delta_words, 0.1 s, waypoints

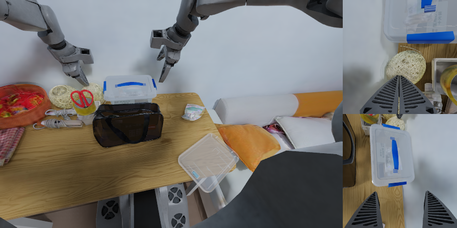R -7 369 636, -27 90 35, -16 -40 90, 118. L -394 499 620, 2 96 27, 31 25 -92, 0. Base. Head -15 49. Camera 633, 10 73 67, 99 -14 0

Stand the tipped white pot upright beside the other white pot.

R right 0 tipaway 0 open 2 L left 5 down 1 near 3 tipaway 0 B500500500 E500498
